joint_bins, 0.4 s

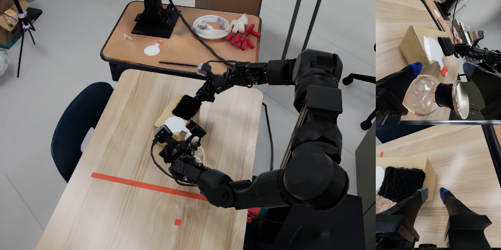R joints 6 46 -12 52 58 22 -17, 333 -362 88, 73 10 -67, -7 -97 -22, 24. L joints -41 8 55 26 -68 -34 21, 340 -163 128, 22 -91 -36, -58 -42 70, 92. Camera 161 551 1076, 14 -61 -78, -98 -22 0

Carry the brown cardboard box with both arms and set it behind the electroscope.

125 124 128 139 129 119 126 65 128 129 130 130 128 129 127 255
